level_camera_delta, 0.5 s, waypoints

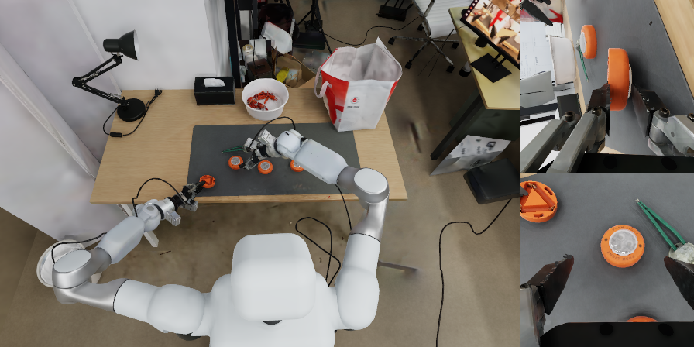R -87 1181 773, -62 75 24, 36 1 93, 88. L -266 1233 674, 58 39 72, -24 92 -30, 24. Camera 1262, -1 86 51, 100 1 0

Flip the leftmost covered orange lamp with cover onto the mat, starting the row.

R500516510499504497501 L499504501501500500496
